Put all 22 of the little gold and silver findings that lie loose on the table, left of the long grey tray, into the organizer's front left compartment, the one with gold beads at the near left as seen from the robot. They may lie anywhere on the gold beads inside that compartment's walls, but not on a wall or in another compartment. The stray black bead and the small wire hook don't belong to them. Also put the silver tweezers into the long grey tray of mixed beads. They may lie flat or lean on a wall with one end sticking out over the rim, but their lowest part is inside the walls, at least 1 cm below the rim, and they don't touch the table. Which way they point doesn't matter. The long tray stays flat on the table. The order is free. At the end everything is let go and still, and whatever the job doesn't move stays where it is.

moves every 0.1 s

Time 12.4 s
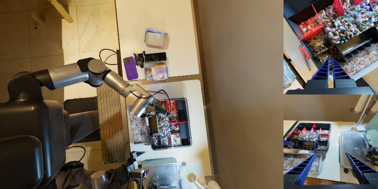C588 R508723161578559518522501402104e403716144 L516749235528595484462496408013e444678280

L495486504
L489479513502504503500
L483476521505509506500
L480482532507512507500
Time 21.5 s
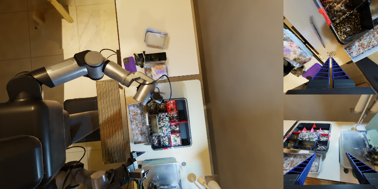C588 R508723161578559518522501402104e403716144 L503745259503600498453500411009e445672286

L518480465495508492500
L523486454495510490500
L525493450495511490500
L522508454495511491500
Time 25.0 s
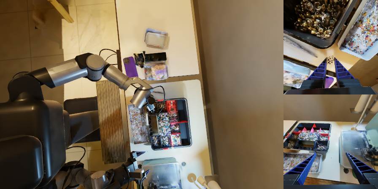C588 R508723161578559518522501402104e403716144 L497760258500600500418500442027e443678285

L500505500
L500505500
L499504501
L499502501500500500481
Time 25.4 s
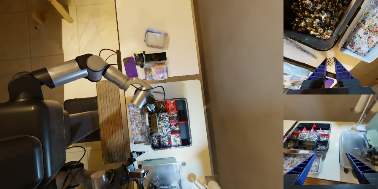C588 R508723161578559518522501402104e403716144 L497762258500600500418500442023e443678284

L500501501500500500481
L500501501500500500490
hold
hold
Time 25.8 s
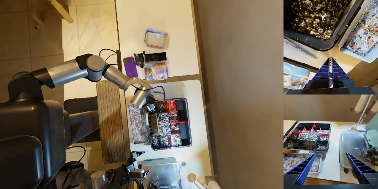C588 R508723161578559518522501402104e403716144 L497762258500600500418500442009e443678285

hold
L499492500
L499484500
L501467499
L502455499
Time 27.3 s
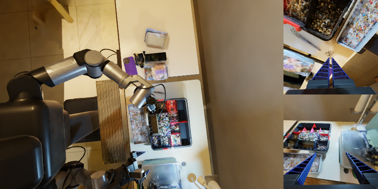C588 R508723161578559518522501402104e403716144 L498747257500600499419500441009e444673288

L511482487496493494500
L525479474493489491500
L535481463491486488500
L538497458490486487500
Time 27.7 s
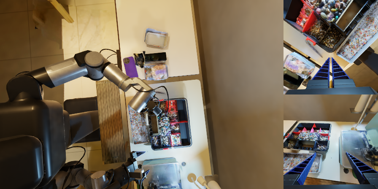C588 R508723161578559518522501402104e403716144 L509740245516598490431504428009e445672285

L537512461491486488500
L523523475494490493500
L513527488497495497500
L505519499499497499500
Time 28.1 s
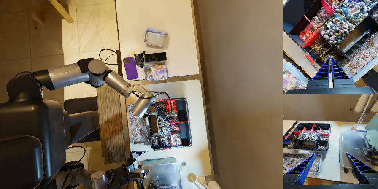C588 R508723161578559518522501402104e403716144 L518748235527595485440504420009e446676278

L500507501
L500501502
L500501502
L500501502
L500501502
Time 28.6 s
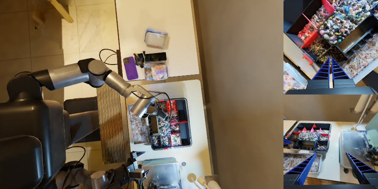C588 R508723161578559518522501402104e403716144 L518749235527595485441504420009e446677278

hold
hold
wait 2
L500500501500500500513
L500499500500500500513
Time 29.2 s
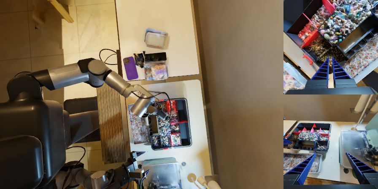C588 R508723161578559518522501402104e403716144 L518749236527595485441504420017e445677279

L497492503500500500508
L493484506
L484479516501495504500
L475477524502491507500
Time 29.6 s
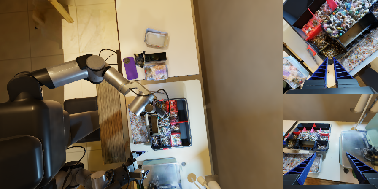C588 R508723161578559518522501402104e403716144 L513743241524596488445503417021e444675284

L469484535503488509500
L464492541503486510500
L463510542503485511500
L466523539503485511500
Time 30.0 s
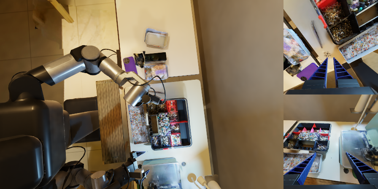C588 R508723161578559518522501402104e403716144 L499743257511599496463500407021e440675293

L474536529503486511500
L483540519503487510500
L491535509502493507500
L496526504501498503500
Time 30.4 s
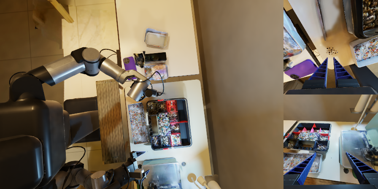C588 R508723161578559518522501402104e403716144 L493757264500600500477500403021e438680293

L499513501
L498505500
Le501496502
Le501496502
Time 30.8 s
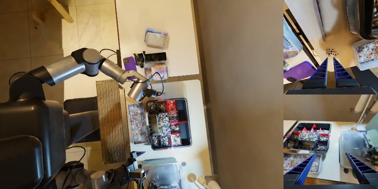C588 R508723161578559518522501402104e403716144 L492759264500600500477500403021e438680292

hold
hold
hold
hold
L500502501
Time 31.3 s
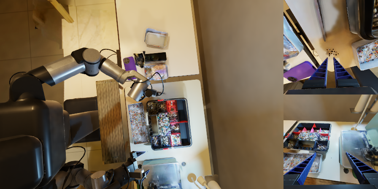C588 R508723161578559518522501402104e403716144 L492759264500600500477500403021e438680292

L501504503
L500506503
L500506501
L499505500
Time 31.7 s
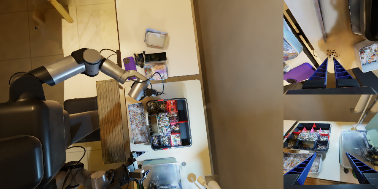C588 R508723161578559518522501402104e403716144 L492761265500600500477500403021e438680292

L500504500
L500503500500500500484
L500501500500500500484
L499500501500500500492
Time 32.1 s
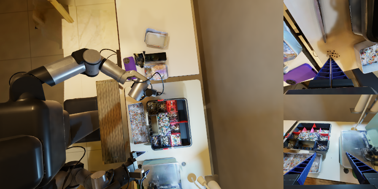C588 R508723161578559518522501402104e403716144 L492762265500600500477500403004e438680292

hold
hold
hold
L500492501
L500484500
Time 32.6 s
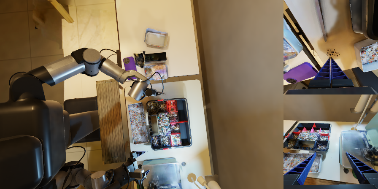C588 R508723161578559518522501402104e403716144 L492760265499600500477500403004e438680293

L502467499
L502455499
L503470499
L502490498
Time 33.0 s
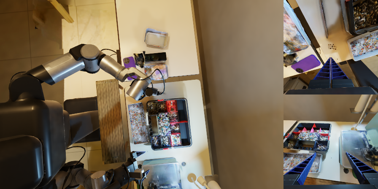C588 R508723161578559518522501402104e403716144 L492748265500600500477500403004e439675295

hold
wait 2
L503494495499500498500
L507489491498500497500
L515484481496500494500
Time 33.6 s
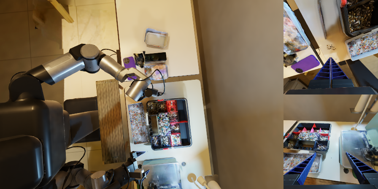C588 R508723161578559518522501402104e403716144 L494745263503600498477499403004e440674295

L521482473495500492500
L527485464494501490500e509492490
L530489460494501489500e510494487
L530497460494501490500
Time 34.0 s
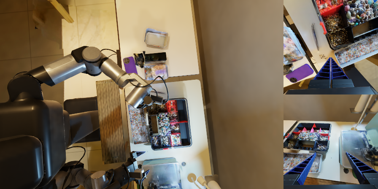C588 R508723161578559518522501402104e403716144 L505740248517598489476494403004e443673291

L530503460493500490500
L526512467494500491500
L522519472495500492500
L513522484498500496500
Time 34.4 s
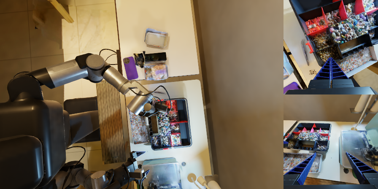C588 R508723161578559518522501402104e403716144 L516745234529594482474489404004e444676284

L506520493
L503511499
L501504500
hold
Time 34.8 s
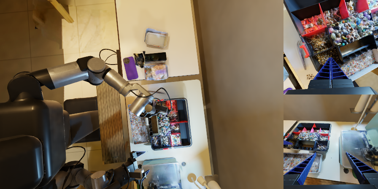C588 R508723161578559518522501402104e403716144 L517749233529594482475489404004e444678281

hold
hold
L501499500500500500511
L500499500500500500511
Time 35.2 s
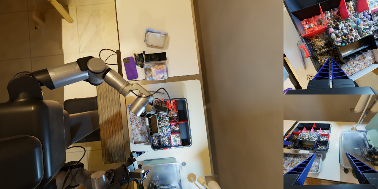C588 R508723161578559518522501402104e403716144 L517749233529594482475489404010e444678282

L496493502500500500507
L492487505
L482481512501500502500
L473479517503500505500
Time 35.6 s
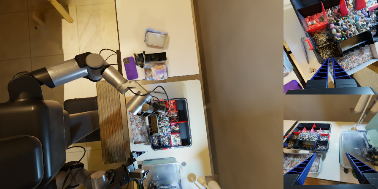C588 R508723161578559518522501402104e403716144 L511743237527595483475490404014e443676287

L464483524504500507500
L457488528505501508500
L452498532506501509500
L451504531506500509500
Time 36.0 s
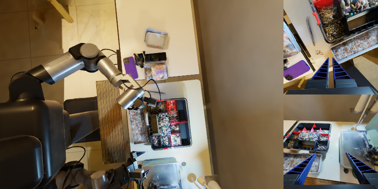C588 R508723161578559518522501402104e403716144 L493740249515598491476495403014e438675297

L454517530506500510500
L459526527506501509500
L469535520505501508500
L479537513504500507500
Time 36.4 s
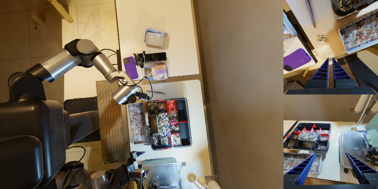C588 R508723161578559518522501402104e403716144 L479751258503600498475499403014e433677302

L489531506503499505500e499505497
L495524503e500502498
L500511502
L499504501
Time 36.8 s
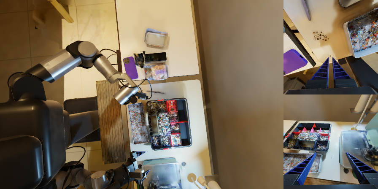C588 R508723161578559518522501402104e403716144 L477759260500600500476500403014e433679301

hold
hold
L500502501
L500504501
L500506501
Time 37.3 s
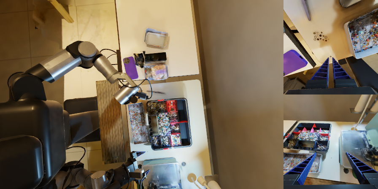C588 R508723161578559518522501402104e403716144 L477760260500600500476500403014e433679301

L500506500
L499505500
L499504501
L499502501500500500492
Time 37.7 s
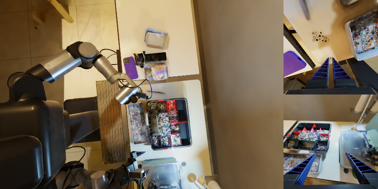C588 R508723161578559518522501402104e403716144 L477762260500600500476500403012e432680301

L500501500500500500492
hold
hold
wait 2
L500492501
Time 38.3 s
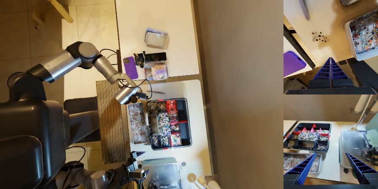C588 R508723161578559518522501402104e403716144 L477761260500600500476500403005e432680301

L500484501
L501467500
L501456500
L503470500
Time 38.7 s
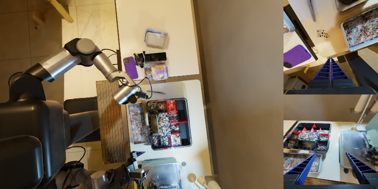C588 R508723161578559518522501402104e403716144 L477749260500600500476500403005e434675303

L502490500e502491503
hold
hold
hold
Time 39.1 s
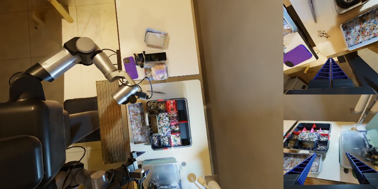C588 R508723161578559518522501402104e403716144 L477748260500600500476500403005e434673303

hold
L506494497499498498500
L512488494498497497500
L525483486496494494500
L535482481496491492500
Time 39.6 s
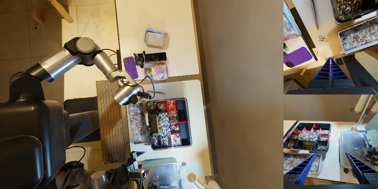C588 R508723161578559518522501402104e403716144 L484743256506600497482498402005e436672302

L544486476495490491500e516493482
L550489473494489490500e517495478
L551497474495489490500
L550502473495489490500
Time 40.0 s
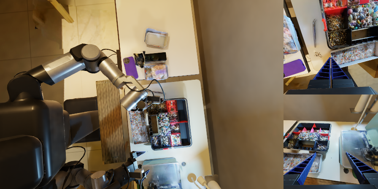C588 R508723161578559518522501402104e403716144 L504740245522597491497492400005e442671293

L544511477495490492500
L537519481496491493500
L523522490498494497500
L512520495
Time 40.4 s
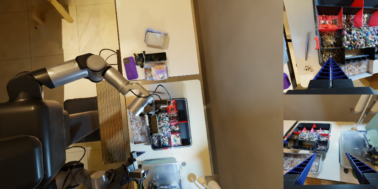C588 R508723161578559518522501402104e403716144 L517747238530595489506487401005e445674283

L506511500
L501504500
hold
hold
hold
